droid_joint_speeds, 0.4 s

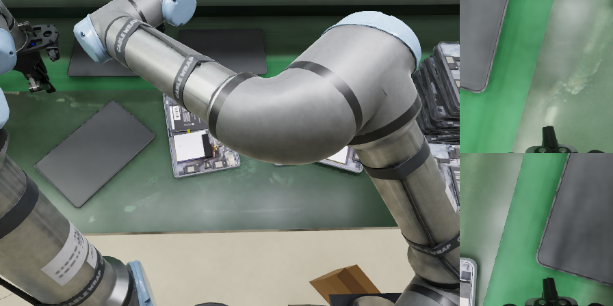R joints -46 -143 -52 -76 90 -62, 675 172 49, -1 0 -100, 96 28 -1, 0. L joints -63 -115 -102 -53 90 100, 590 452 47, 0 0 -100, -96 -29 0, 0. Camera 80 -4 747, 41 -2 -91, -2 -100 1

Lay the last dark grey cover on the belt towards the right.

[0.04, 0.06, -0.11, 0.07, -0.01, -0.09, 1.00, 0.04, 0.11, -0.17, 0.05, 0.00, -0.08, 1.00]
